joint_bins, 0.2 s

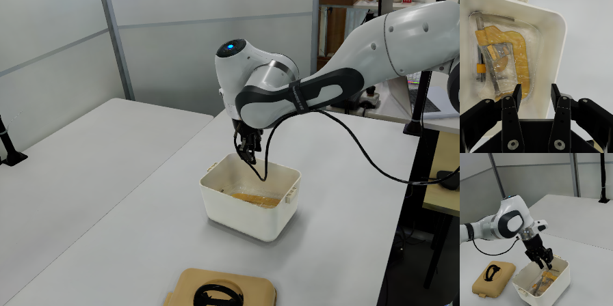R joints 0 8 1 -105 -17 114 -2, 607 -48 189, 3 -26 -97, 17 -95 26, 46. Camera 138 710 787, 49 -67 -55, -83 -55 -7

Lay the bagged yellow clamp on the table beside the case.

130 130 128 121 118 136 130 131
